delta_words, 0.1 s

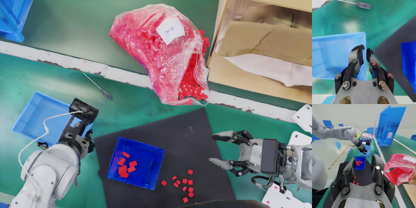R 128 785 103, -98 -9 18, 18 0 98, 46. L -198 982 172, 14 84 53, 89 13 -43, 5. Camera 1025, 0 97 25, 100 0 0

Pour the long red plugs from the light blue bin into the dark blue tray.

R right 0 tipaway 0 close 1 L up 2 away 1 tipaway 0 open 39
